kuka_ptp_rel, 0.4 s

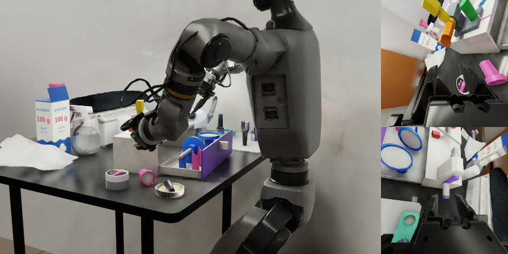R joints -60 -70 76 31 32 -41 48, 327 -163 121, 28 66 -70, 86 15 49, 34. L joints -56 102 -109 -17 -14 -22 36, 266 215 112, 86 -39 -32, -47 -37 -80, 44. Camera -322 1008 340, 47 -86 -21, -88 -48 1

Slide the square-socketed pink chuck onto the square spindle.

R: PTP_REL {A1 0.17, A2 -0.02, A3 -0.41, A4 -0.22, A5 -0.10, A6 0.25, A7 0.07}
R: GRIP(33.4)
L: PTP_REL {A1 -6.57, A2 1.30, A3 2.23, A4 -6.76, A5 -30.84, A6 14.67, A7 -25.18}
L: GRIP(44.8)
